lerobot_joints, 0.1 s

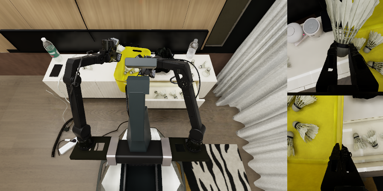R joints 57 113 -111 47 -49 49, 399 -43 184, 57 -3 -82, -14 -99 -6, 3. L joints -27 97 -89 2 18 14, 525 175 241, 78 -13 -61, -29 -94 -17, 17. Camera -198 -29 950, 48 1 -88, 2 -100 0
{"right_j1.pos": 56.8, "right_j2.pos": 113.2, "right_j3.pos": -111.0, "right_j4.pos": 47.0, "right_j5.pos": -48.7, "right_j6.pos": 49.4, "right_grip.pos": 3, "left_j1.pos": -26.6, "left_j2.pos": 96.7, "left_j3.pos": -88.7, "left_j4.pos": 1.6, "left_j5.pos": 18.2, "left_j6.pos": 13.8, "left_grip.pos": 17}

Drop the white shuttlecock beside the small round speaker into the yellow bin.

{"right_j1.pos": 56.8, "right_j2.pos": 113.2, "right_j3.pos": -111.0, "right_j4.pos": 47.0, "right_j5.pos": -48.7, "right_j6.pos": 49.4, "right_grip.pos": 0, "left_j1.pos": -33.1, "left_j2.pos": 96.8, "left_j3.pos": -89.7, "left_j4.pos": 1.0, "left_j5.pos": 25.0, "left_j6.pos": 10.3, "left_grip.pos": 0}
